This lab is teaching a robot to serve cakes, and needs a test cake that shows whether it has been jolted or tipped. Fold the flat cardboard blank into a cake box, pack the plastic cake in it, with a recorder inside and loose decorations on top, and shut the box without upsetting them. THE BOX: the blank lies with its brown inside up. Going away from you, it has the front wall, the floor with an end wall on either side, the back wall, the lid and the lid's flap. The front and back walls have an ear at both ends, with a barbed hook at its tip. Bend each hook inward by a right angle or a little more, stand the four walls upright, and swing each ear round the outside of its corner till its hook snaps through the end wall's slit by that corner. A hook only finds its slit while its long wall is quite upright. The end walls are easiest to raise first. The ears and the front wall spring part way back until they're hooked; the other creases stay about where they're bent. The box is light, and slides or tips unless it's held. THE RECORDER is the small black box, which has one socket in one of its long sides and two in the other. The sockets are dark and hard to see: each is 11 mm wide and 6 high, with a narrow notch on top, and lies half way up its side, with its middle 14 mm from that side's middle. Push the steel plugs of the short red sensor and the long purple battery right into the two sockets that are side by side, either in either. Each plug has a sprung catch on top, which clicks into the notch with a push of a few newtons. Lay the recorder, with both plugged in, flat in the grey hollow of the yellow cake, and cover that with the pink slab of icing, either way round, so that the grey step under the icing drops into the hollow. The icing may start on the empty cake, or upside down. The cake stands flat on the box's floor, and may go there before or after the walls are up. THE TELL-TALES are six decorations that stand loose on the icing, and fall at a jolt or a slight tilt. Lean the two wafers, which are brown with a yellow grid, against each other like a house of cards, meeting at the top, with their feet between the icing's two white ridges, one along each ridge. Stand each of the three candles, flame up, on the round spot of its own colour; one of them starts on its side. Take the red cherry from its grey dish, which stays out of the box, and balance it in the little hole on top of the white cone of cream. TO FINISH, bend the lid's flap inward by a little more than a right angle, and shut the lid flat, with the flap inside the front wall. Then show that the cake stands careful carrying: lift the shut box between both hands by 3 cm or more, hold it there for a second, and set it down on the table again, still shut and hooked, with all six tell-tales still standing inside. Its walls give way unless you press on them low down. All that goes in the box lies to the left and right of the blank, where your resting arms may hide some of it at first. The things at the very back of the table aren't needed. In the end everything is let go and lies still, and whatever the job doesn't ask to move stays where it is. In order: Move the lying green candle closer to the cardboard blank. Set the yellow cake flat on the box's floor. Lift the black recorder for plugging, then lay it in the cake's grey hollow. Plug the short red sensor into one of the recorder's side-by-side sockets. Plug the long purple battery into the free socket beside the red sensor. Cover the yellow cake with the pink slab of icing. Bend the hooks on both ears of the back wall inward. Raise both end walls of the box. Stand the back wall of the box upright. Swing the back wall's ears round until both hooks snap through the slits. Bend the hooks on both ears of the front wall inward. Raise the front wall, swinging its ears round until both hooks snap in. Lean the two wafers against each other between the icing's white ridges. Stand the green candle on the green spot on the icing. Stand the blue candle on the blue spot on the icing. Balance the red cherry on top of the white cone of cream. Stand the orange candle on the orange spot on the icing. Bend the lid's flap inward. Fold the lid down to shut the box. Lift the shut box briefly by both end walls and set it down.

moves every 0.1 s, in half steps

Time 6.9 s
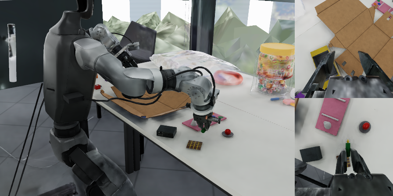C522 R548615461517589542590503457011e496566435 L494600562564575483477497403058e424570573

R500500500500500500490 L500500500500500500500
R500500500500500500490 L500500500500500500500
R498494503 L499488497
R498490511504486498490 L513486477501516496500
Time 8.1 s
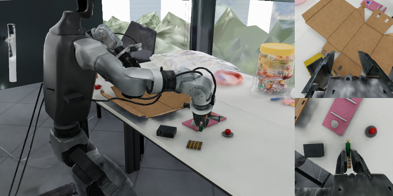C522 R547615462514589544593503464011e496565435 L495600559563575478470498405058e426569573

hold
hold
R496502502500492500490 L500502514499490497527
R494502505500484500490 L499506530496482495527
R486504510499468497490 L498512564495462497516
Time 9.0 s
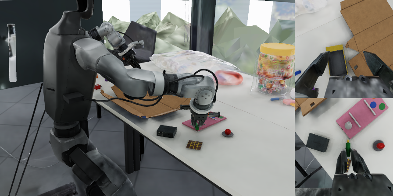C522 R542615466498588547600500504011e498567437 L497602581557582506514498401084e432569572

R469514513498442499490 L469544566491458566500
R478520507497464501490 L472550541493476549500
R486528503499480502490 L479554527499486530500
R493520503499492502490 L488540511501496513500
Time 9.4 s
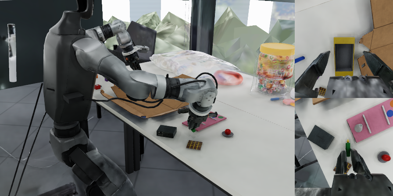C522 R540618467489589545597499524011e499569440 L493609588533594509529499404084e443563571

R494510501e503494502 L499516504e502492501
R496504502e503490499 L500504500e498490503
R497502508 L501502496
R496502509 L505502493
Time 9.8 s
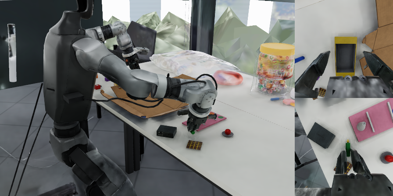C522 R539619467488590543597500526011e500568440 L493610588532594510529500404084e443563571

R498500506
R499500504
hold
hold
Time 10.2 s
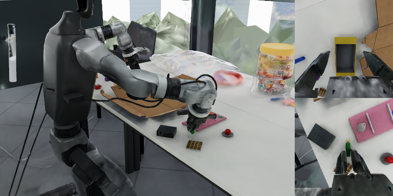C522 R539619467488589544597500526011e500568440 L493610588532594510529501404084e443562571

hold
hold
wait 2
R500504500 L502514501
R501510498 L503528502
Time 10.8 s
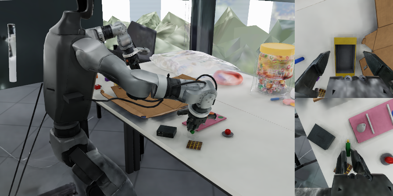C522 R539620468488589544596500526011e500569440 L494611588533594510529500404084e443563571

R501508498 L502526504
R499508497 L499526504
R499508497 L499526504
R499510497 L499528504
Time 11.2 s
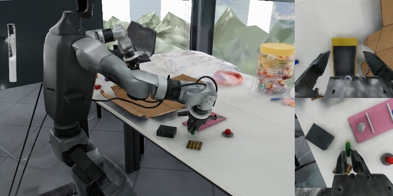C522 R539620468488589545597500526011e500569441 L494615588533594509529499404084e443564571

R498508496 L498522506
R499508497 L499520504
R499508497 L498520503
R498508496e504490501 L498522503
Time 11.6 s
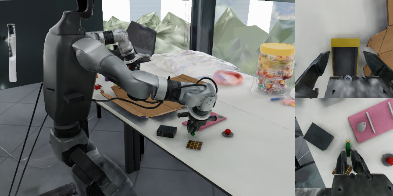C522 R540621467488589545597500526011e500569441 L495618588533594509529499404084e444565570

R498506496e503488499 L498516503e503496499
R496504499 L498514503e506494499
R496504499 L498514499
R499500497500500500515 L500510500
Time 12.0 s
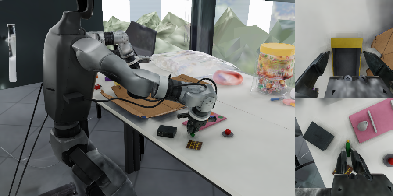C522 R539622467488589544596500526012e501568441 L495620589533594510529500404084e444565570

R499500497500500500515 L500506500
R501500498500500500512 L499504497
hold
hold
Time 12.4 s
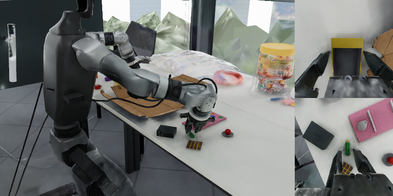C522 R539622467488589544596500526025e501568441 L495620589532594510529501404084e444565570

hold
hold
L500502500501500503472
L500502500501500503472
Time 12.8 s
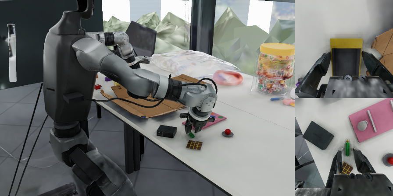C522 R539622467488589544596500526025e501568441 L495620589532594510529500404072e444565570

L496500502501498503484
L497500501500498500488
L497500501500500500488
L499500502500500500488
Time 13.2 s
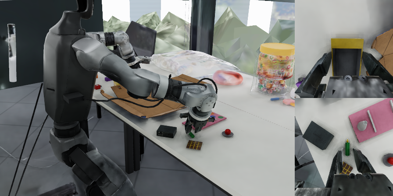C522 R539622467488589544596500526025e501568441 L495620589532594510529501404070e444565570

hold
hold
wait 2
R499488497 L498484503
R500474493 L497468505
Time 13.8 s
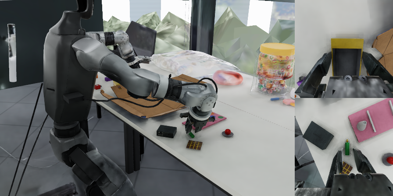C522 R540621467488589544597500526025e500567441 L494619589531595511529501404070e443564571

R504454501507512500540 L484436506501514498490
R508442510517522500540 L476410503498526496490
R487448515534542499535 L467402470499560494490
R469458517548560497516 L467408434498588496490
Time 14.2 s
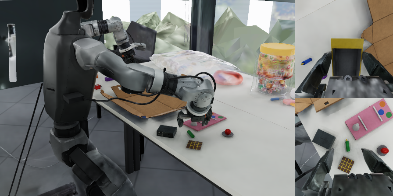C522 R537615464497584554600500507071e495561434 L489603589536593502509499400070e438555573

R434458508554562496506 L487442387499600497490
R419444508560558490500 L513472356500598500490
R439432522558542479500e436432473 L533504341500586500490
R473424522549532468500e430470472 L544512351502572497490
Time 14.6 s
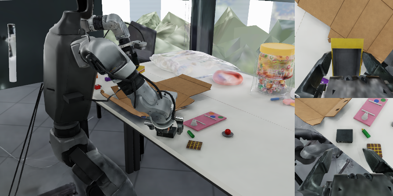C522 R519612458518570569596504471074e481546425 L491599564531593482454498411070e437550573

R498456528530514474500 L550526355501560498490
R497494522514506490500 L555528363504552498490
R492516509 L556536369504546498490
R488514497 L559538378504540498490
